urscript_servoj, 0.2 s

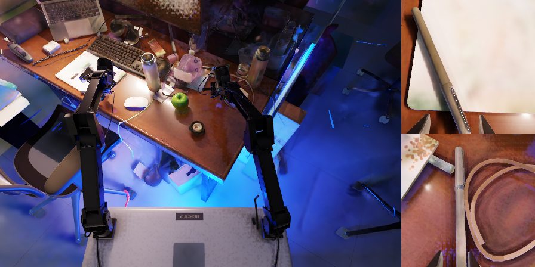R joints 17 148 132 -28 9 8, 644 -131 25, 69 6 -72, 10 -100 1, 21. L joints 5 145 134 -46 -24 -51, 603 424 46, 43 46 -78, 85 -50 17, 40. Camera -111 -26 872, 50 -2 -87, 0 -100 2
servoj([0.2970, 2.5888, 2.3038, -0.4965, 0.1510, 0.1383]) # right
rq_move(195) # right
servoj([0.0838, 2.5340, 2.3404, -0.8007, -0.4157, -0.8922]) # left
rq_move(140) # left

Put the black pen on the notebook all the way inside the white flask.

servoj([0.2940, 2.6093, 2.2789, -0.4488, 0.1510, 0.1386]) # right
rq_move(197) # right
servoj([0.0830, 2.5655, 2.3370, -0.7609, -0.4040, -0.8996]) # left
rq_move(141) # left
